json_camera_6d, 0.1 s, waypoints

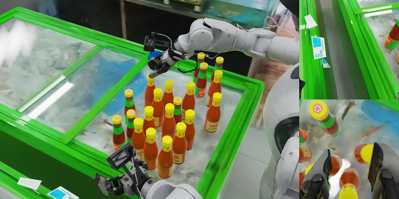R 8 -108 1155, -70 48 52, 7 -68 73, 48. L -104 189 844, -70 -26 66, 69 -50 53, 121. Camera 998, 0 -73 -68
{"right": {"position": [0.008, -0.108, 1.155], "rotation": [-0.707, -0.549, -0.446, 0.069, -0.681, 0.729], "gripper": 0.048}, "left": {"position": [-0.104, 0.189, 0.844], "rotation": [-0.191, -0.827, -0.528, 0.687, -0.497, 0.529], "gripper": 0.121}}

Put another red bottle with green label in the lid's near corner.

{"right": {"position": [-0.080, -0.065, 1.122], "rotation": [-0.698, -0.523, -0.488, -0.004, -0.680, 0.733], "gripper": 0.049}, "left": {"position": [-0.104, 0.189, 0.844], "rotation": [-0.191, -0.827, -0.528, 0.687, -0.497, 0.529], "gripper": 0.121}}
